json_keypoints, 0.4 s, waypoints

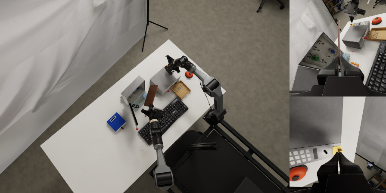R 530 -319 142, 44 -1 -90, 90 0 44, 0. L 370 35 246, 72 -51 -47, -70 -50 -51, 4. Camera 189 252 1434, 21 -19 -96, -68 -73 -1
{"right": {"points": [477.6, -318.3, 250.5, 520.9, -319.4, 138.1, 538.9, -319.5, 146.8]}, "left": {"points": [284.4, 97.1, 303.2, 361.8, 29.5, 240.0, 378.6, 41.5, 252.4]}}

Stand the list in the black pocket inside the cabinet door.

{"right": {"points": [477.4, -318.3, 250.4, 520.8, -319.4, 138.1, 538.8, -319.4, 146.9]}, "left": {"points": [272.4, 162.4, 366.3, 354.3, 112.3, 293.6, 365.2, 128.6, 297.3]}}
